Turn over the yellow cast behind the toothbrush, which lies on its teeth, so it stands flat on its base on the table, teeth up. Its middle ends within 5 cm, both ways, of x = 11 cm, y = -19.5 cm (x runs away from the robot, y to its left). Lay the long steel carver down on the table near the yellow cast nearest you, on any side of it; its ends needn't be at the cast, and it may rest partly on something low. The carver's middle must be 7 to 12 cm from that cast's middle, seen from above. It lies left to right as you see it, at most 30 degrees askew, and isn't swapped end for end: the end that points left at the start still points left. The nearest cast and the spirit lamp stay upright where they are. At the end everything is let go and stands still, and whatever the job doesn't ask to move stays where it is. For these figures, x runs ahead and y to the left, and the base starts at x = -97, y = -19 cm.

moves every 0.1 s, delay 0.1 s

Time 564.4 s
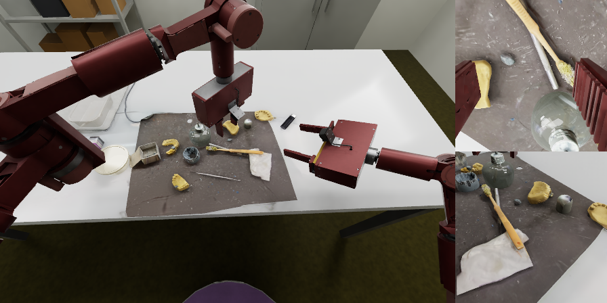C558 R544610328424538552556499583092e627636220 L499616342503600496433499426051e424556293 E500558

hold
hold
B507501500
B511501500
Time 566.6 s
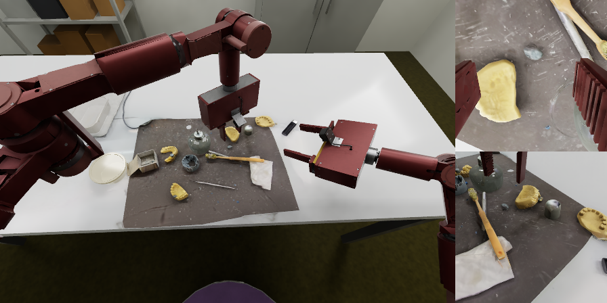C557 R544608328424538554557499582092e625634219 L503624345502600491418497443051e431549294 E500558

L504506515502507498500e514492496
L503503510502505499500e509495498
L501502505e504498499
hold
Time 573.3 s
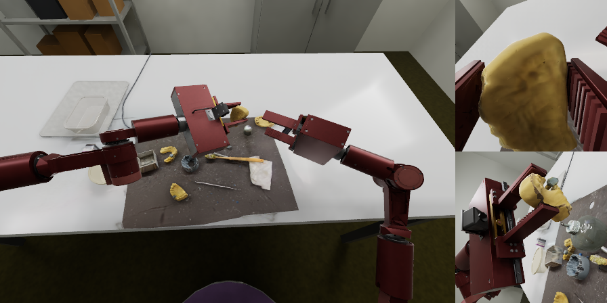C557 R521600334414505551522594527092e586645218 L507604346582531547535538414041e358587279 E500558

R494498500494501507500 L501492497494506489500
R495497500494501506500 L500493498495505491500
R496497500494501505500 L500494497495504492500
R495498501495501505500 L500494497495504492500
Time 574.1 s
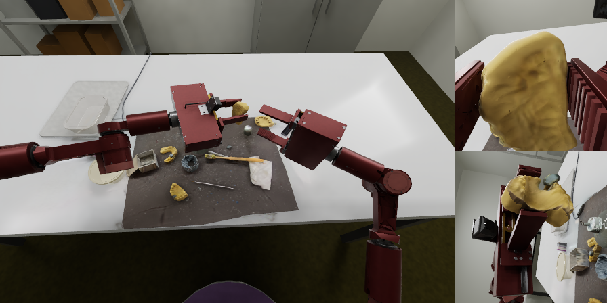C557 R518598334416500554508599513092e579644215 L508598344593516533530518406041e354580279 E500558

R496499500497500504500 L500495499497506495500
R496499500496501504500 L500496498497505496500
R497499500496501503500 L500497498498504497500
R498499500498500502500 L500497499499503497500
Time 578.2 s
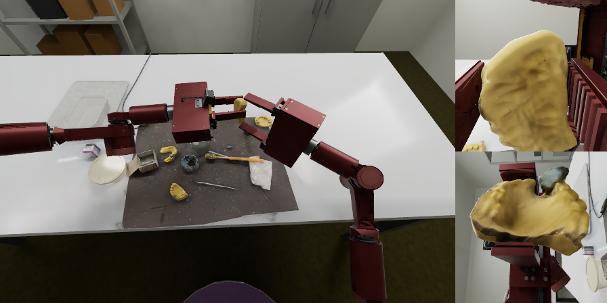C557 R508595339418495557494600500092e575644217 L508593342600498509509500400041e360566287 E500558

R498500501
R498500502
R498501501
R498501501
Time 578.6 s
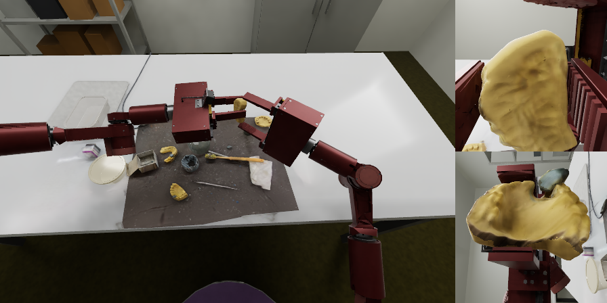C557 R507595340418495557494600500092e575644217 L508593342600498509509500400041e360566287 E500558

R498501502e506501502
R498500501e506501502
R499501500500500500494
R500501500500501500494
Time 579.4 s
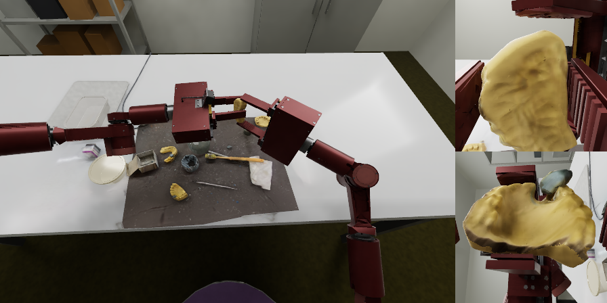C557 R506595341418495558494600500078e576644218 L508593342600498509509500400041e360566287 E500558

R500501500500500500489
R500501500499500500489
R500500500500500500489
R500501500500500500494
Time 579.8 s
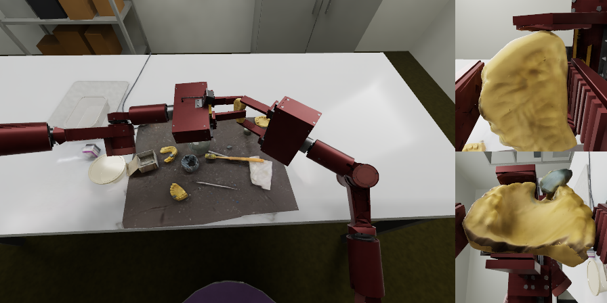C557 R506595341418495558494600499065e576644218 L508594342600498509509500400041e360566287 E500558

R500501500500500500494
R500500500500500500494
R500500500500500500504
hold
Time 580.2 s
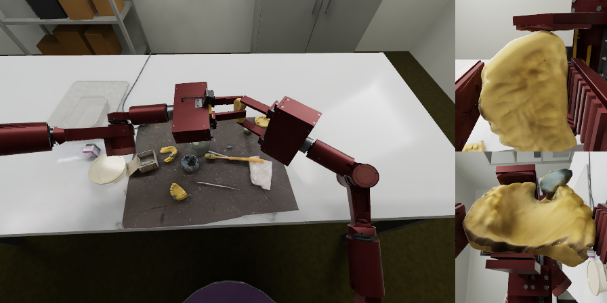C557 R506595341418495558494600499065e576644218 L508593342600498509509500400041e360566287 E500558

hold
L500500500500500500525
L500500500500500500525
L500501500500500500508
hold
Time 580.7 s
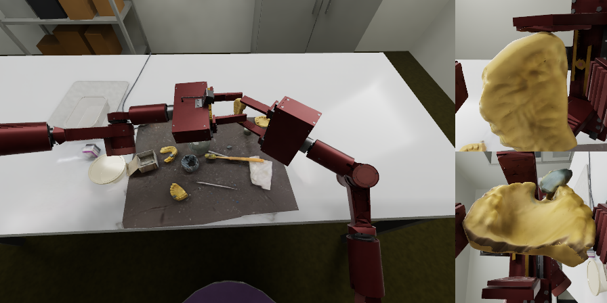C557 R506595341418495558494600500065e576644218 L508593342600498509509500400065e359566287 E500558

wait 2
L495497500
L490494499
L479487499
L471482498
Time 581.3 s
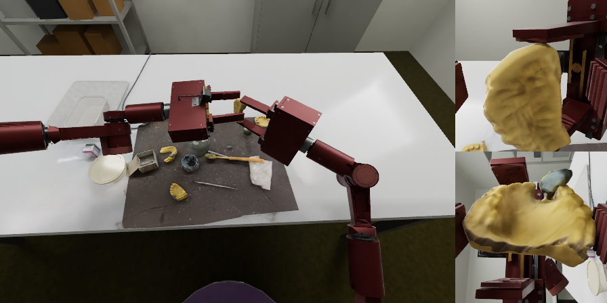C557 R506595341418495558494600500065e576644218 L505591341600498509509500400065e357564285 E500558

L468480498
L467480498
L476485499
L485491500
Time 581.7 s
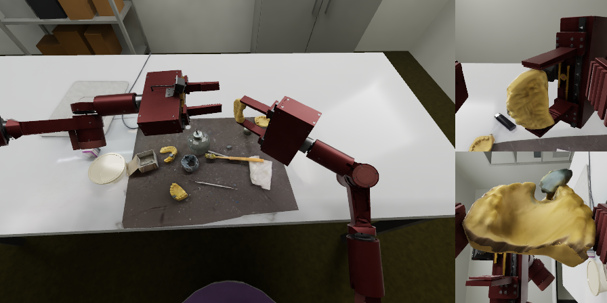C557 R506595341418495558494600499065e576644218 L492583340600498509509500400065e348557280 E500558

L493496500
hold
hold
hold
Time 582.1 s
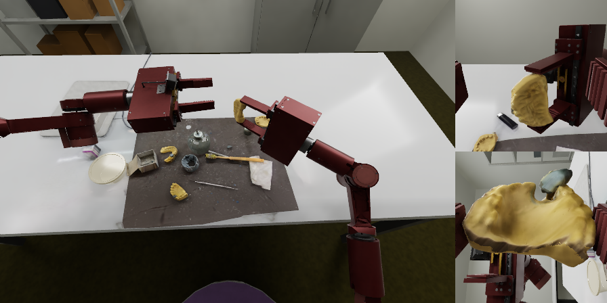C557 R506595341418495558494600499065e576644218 L489581340600498509509501400065e345555278 E500558

R499504501501500497500
R499506502502500494500
R498509503503500489500
R498512504504500486500
R498514504505500485500
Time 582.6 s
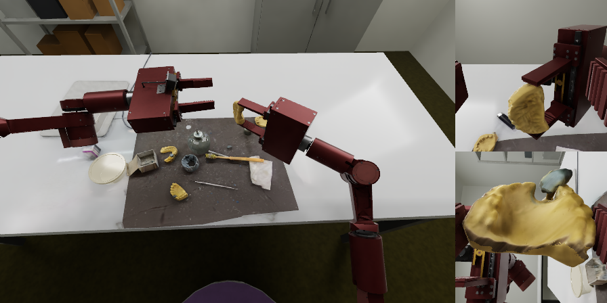C557 R506599342418503558505600503065e579644221 L489581340600498509509501400065e345555278 E500558

R498514504506500484500
R498513504505500484500
R498513504505500485500
R498513504505499485500
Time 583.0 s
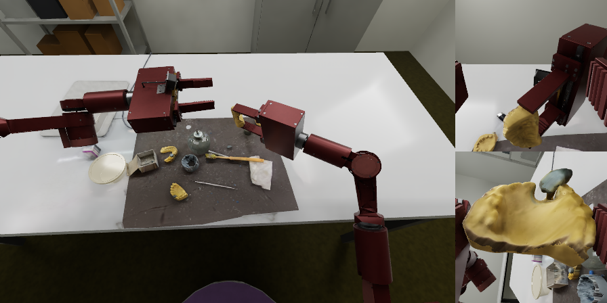C557 R505604344421517559528595510065e583643227 L489581340600498509509501400065e345555278 E500558

R498514505505499484500e498497511
R498513505506500484500e493497509
R498513504505500485500
R497513504505500485500
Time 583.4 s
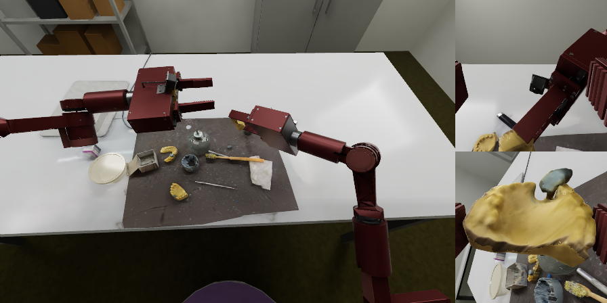C557 R504610345426531560550585518065e584642232 L489581340600498509509501400065e345555278 E500558

R498513505506500484500
R498513505505500484500e490497507
R498513505505500484500e485497504
R497513504505500485500
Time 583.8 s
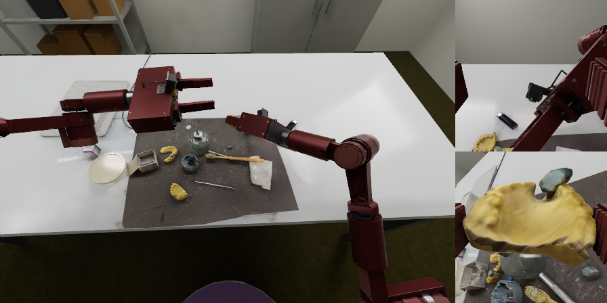C557 R503616347434542562567571523065e583641236 L489581340600498509509501400065e345555278 E500558

R497512503505500485500
R498513504505500485500e487498502
R498513504505499485500e481498498
R498513504505500485500
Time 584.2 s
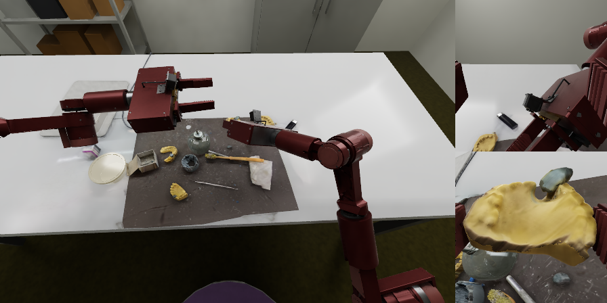C557 R502620349446552566582549529065e579640238 L489581340600498509509501400065e345555278 E500558

R498512504505500485500
R497513504505500484500e486498499
R497513504505500484500e481498495
R497513503505500485500
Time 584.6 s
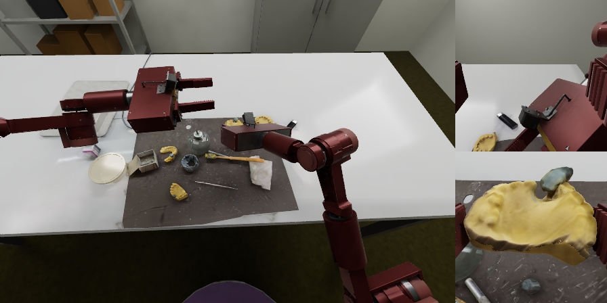C557 R502625351458557570591528532065e575639239 L489581340600498509509501400065e345555278 E500558

R497513504505499486500
R498512504505500487500
R499512503504500489500e485500491
R498513503503500491500e483500488
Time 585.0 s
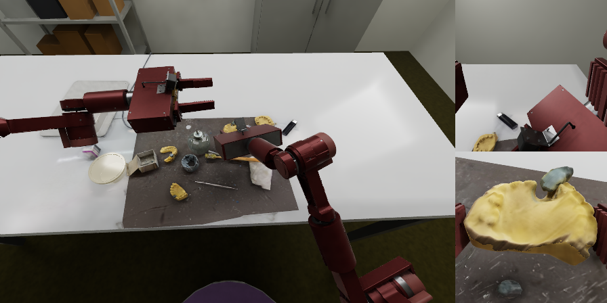C557 R501631353471560575594503534065e572639239 L489581340600498509509501400065e345555278 E500558

R497513502502500493500
R497513501501500496500
R499513501500500498500
R499514501e493502489
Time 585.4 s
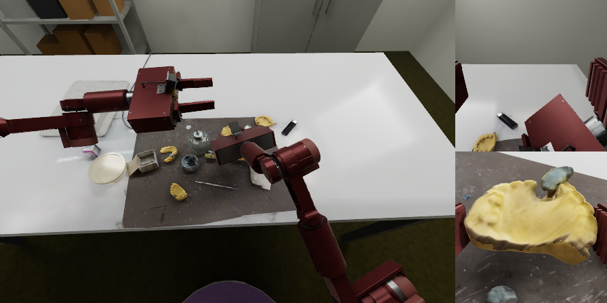C557 R500636354476560576594494534065e568639236 L489581340600498509509501400065e345555278 E500558

R498513501e492502487
R499511500
R500508500
R500504500500500500514
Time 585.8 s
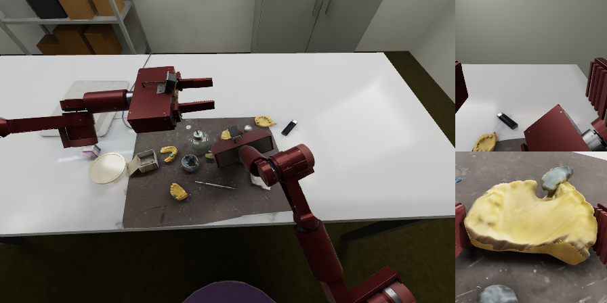C557 R499641354476560576594494534065e567639233 L489581340600498509509501400065e345555278 E500558

R500501500500500500510
hold
hold
hold
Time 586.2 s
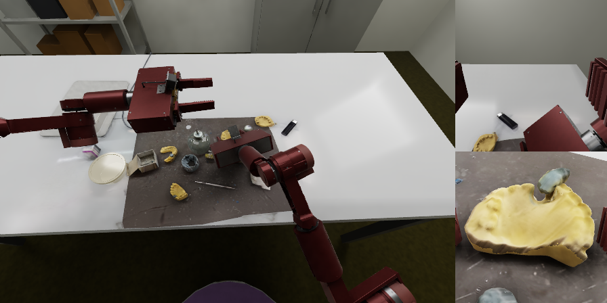C557 R499641354476560576594494534075e567639233 L489581340600498509509501400065e345555278 E500558

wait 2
R500496498
R501490496
R505477492
R508467489e491497499
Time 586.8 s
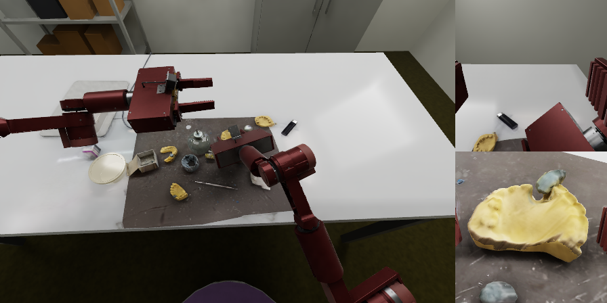C557 R500639353477561576594494534075e566639233 L489581340600498509509501400065e345555278 E500558

R513464487e492498499
R518464485
R519466485
R518469486
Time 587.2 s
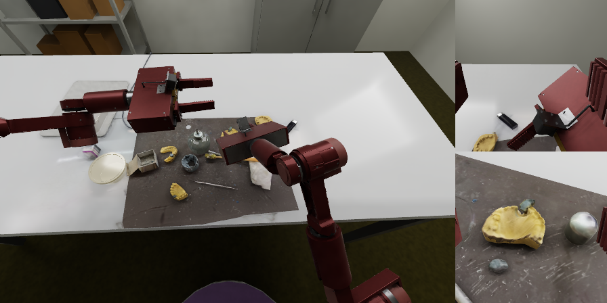C557 R506623347477561576594494534075e564638234 L489581340600498509509501400065e345555278 E500558

R513477490
R508486494
R504494497
hold
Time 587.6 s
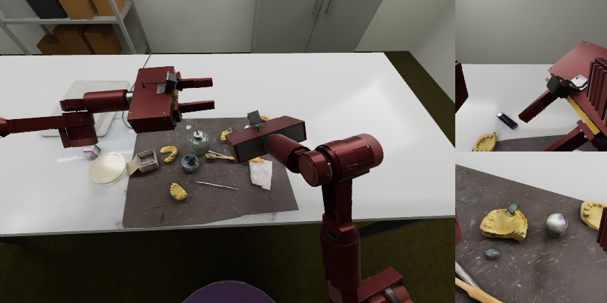C557 R511615343477560576594494533075e563637236 L489581340600498509509501400065e345555278 E500558

hold
hold
hold
hold
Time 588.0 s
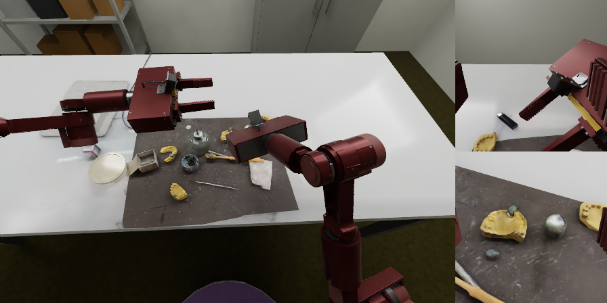C557 R511614343477560576594494533075e563637236 L489581340600498509509501400065e345555278 E500558

hold
hold
hold
hold
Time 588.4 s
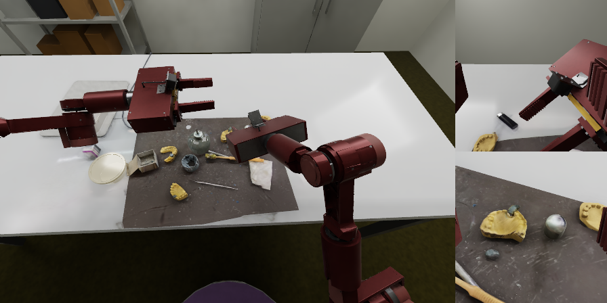C557 R511614343477560576594494533075e563637236 L489581340600498509509501400065e345555278 E500558

hold
hold
hold
hold
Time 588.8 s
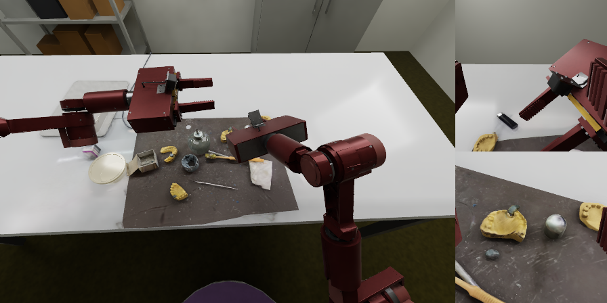C557 R511614343477560576594494533075e563637236 L489581340600498509509501400065e345555278 E500558

done
